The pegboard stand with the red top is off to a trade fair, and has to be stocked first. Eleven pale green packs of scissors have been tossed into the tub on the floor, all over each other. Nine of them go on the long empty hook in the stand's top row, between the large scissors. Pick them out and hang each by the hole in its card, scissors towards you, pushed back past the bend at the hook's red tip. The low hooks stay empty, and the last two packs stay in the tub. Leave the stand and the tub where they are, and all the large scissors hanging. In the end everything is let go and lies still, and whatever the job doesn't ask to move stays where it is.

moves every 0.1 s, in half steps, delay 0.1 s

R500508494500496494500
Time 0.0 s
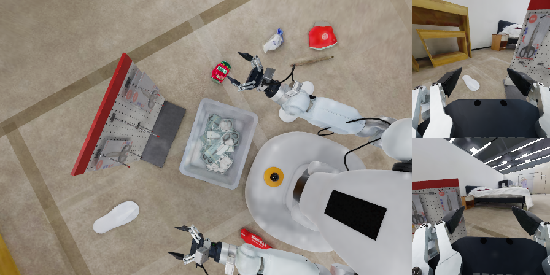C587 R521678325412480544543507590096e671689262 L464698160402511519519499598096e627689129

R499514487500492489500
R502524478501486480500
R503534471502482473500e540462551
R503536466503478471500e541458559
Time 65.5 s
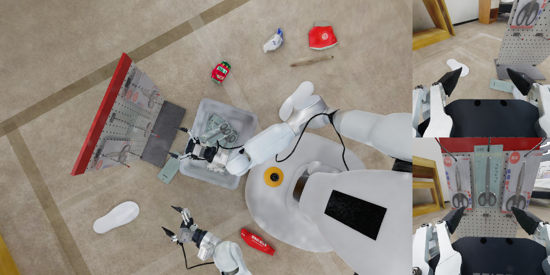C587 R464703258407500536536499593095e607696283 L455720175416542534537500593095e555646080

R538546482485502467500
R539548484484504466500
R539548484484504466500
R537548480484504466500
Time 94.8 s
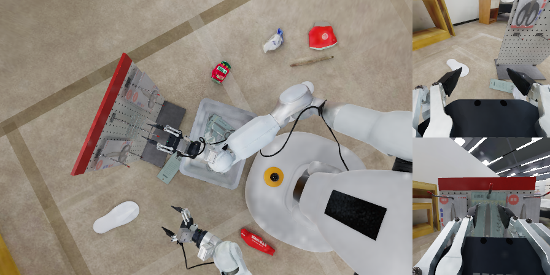C587 R449670263413465536538500593041e588685291 L455720175416542533537500593095e555646080

R553518476500496496540
R563530474499494492540
R564532478499494492540
R557542481500488485526
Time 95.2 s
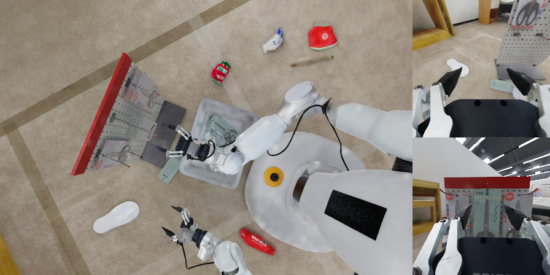C587 R461675259410471532534498594085e596686295 L455720175416542533537500593095e555646080

R550552486500482478514
R541546494501484480506
R540548497501482480500
R541558494501478476500
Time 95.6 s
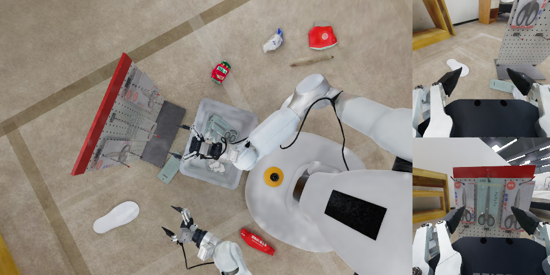C587 R467684257404483521522495597095e604684302 L455720175416542533537500593095e555646080

R530544500501486480500
R530542500501486480500
R536552492501480476500
R530544500501486482500
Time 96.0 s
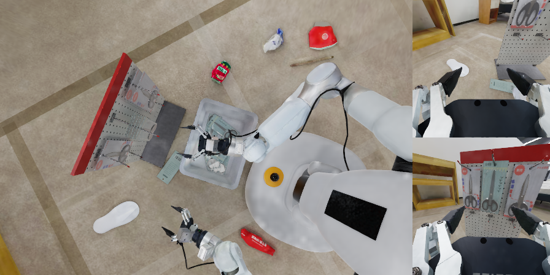C587 R474695256400499508508493599095e612680310 L455720175416542533537500593095e555646080

R530542500501484482500e539480527
R536554494501480476500e541472533
R531542507501488482500
R529540503503486481500
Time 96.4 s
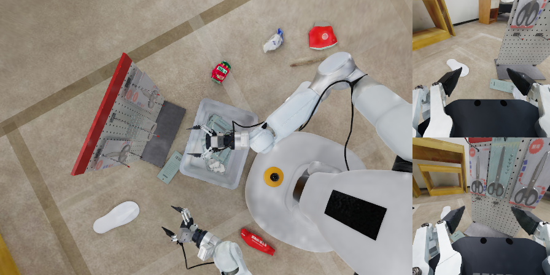C587 R481705255401514496495492600095e620674317 L455720175416542533537500593095e555646080

R534556495503480475500
R527542502504486483500
R528540504506486482500
R535554496505480476500
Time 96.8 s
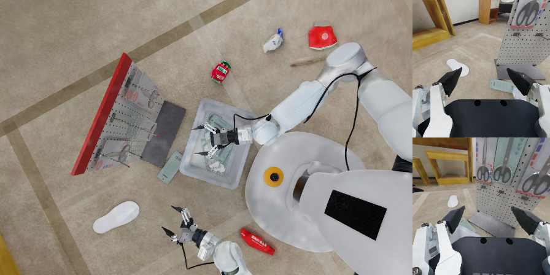C587 R486713254405527485483492598095e623669322 L455720175416542533537500593095e555646080

R528540504506484482500
R528542504506486482500
R534556499506482478500e512482513
R527544502506486482500e509488507
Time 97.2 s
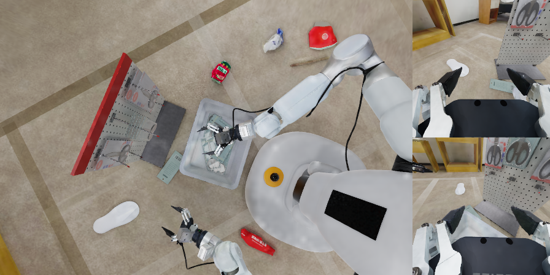C587 R493723252413541474468492595095e625664325 L455720175416542533537500593095e555646080

R525546507508486482500
R535556501511480478500
R526544506510486483500
R526546505510486483500
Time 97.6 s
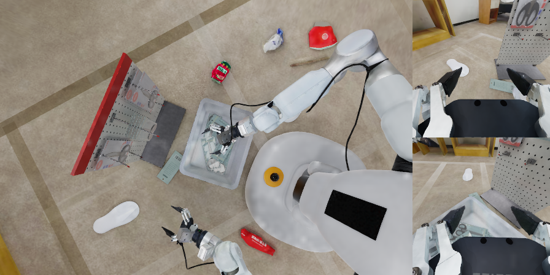C587 R499733252422554468457492590095e625661327 L455720175416542533537500593095e555646080

R532556500511480480500
R524544505511486485500
R524544505513486484500
R533554497514480481500
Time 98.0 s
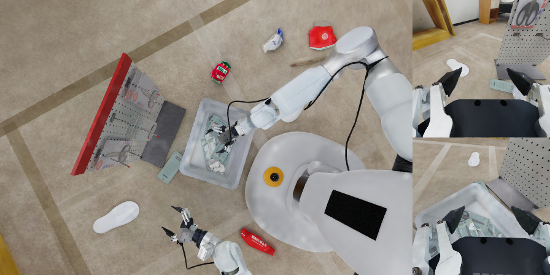C587 R506742252434566463446492584095e622659328 L455720175416542533537500593095e555646080

R523544499511484485500
R524544501513484484500
R530554499517480482500
R521542498512486487500
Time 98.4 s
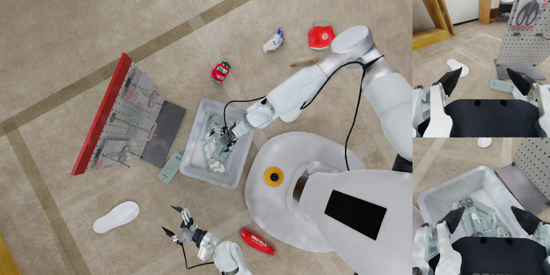C587 R512753251449577462434493575095e617659328 L455720175416542533537500593095e555646080

R523542497512484487500
R532554498517480482500
R523544499512486487500
R520538496510486487500
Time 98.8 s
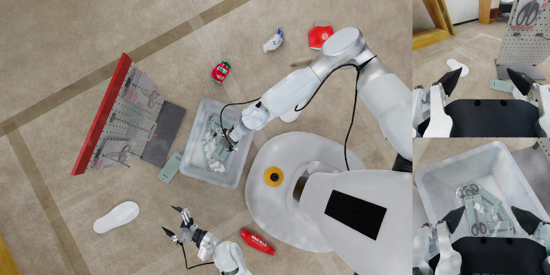C587 R518762250461585464426494567095e611659327 L455720175416542533537500593095e555646080

R522540500512484487500
R518538497512484487500
R513526499510490492500e457488496
R508522499508492493500e460484497
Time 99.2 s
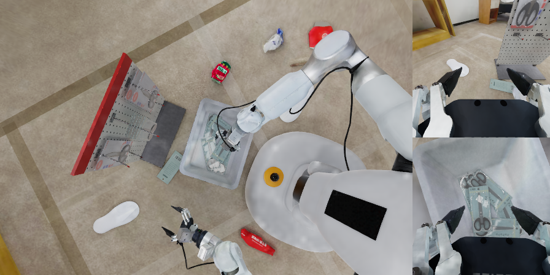C587 R523769250473590467419497558095e604659325 L455720175416542533537500593095e555646080

R509522501506492493500
R507520501506492493500
R507516501505494496500
R504512500505494496500
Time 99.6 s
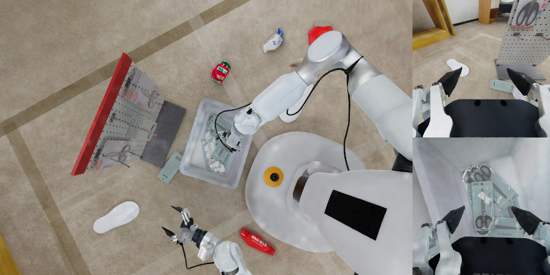C587 R525772250478592468416499555095e599657325 L455720175416542533537500593095e555646080

R506514500505494496500e469484498
R503514501505496496500e464480497
R503512503506494498500
R499506503
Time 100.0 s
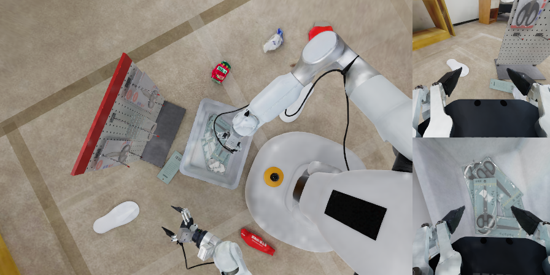C587 R527775250482594470415500552095e595656324 L455720175416542533537500593095e555646080

R498502501
hold
hold
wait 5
R500522496502500504460
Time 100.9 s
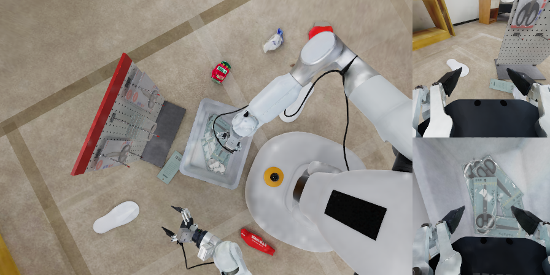C587 R526775250482594471414500551095e594656323 L455720175416542533537500593095e555646080

R500542489502502510460
R508564482501500508460
R510574483501500508467e491538473
R504552490502500506479
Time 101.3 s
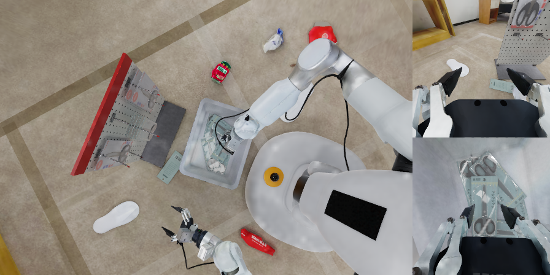C587 R525786248474593472415492551043e594661320 L455720175416542533537500593095e555646080

R509540496500500500489
R499536498
R503532501
R506520498
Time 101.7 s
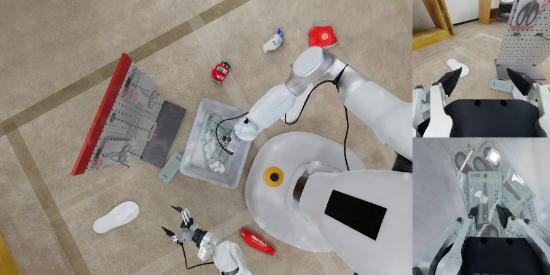C587 R525792248474593472415492552036e592664317 L455720175416542533537500593095e555646080

R503512497
R504512498e487498495
R507512501501500497471e488496496
R509512505503500497472
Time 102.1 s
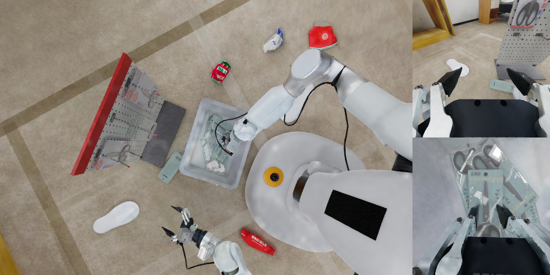C587 R525793246474592471415492551021e591664316 L455720175416542533537500593095e555646080

R507510508502500499480
R509506507502500499494
R509504507
R509504507
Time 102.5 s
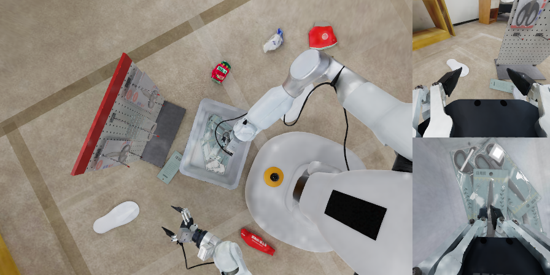C587 R525793247474592472414492551006e590664316 L455720175416542533537500593095e555646080

R507504506
R506504504
R506504504
R506490504
R506478504
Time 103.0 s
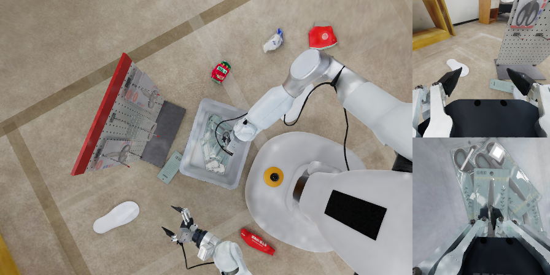C587 R526792248475593473414492551005e591663318 L455720175416542533537500593095e555646080

R499454498
R493436494
R493430492
R493434494
